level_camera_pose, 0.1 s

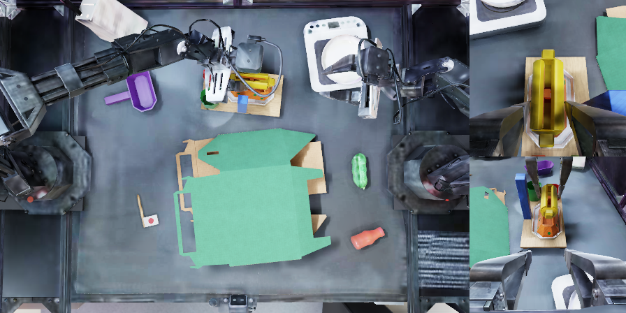R 191 713 189, -82 57 9, 11 0 99, 37. L 18 760 211, 58 81 -6, -10 0 -99, 35. Camera 852, -1 100 4, 100 1 0
R548678297418557509511500599037 L505690303558581494490500401035

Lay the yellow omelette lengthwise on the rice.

R548678297418557509511500599036 L505690302559581495489501401024
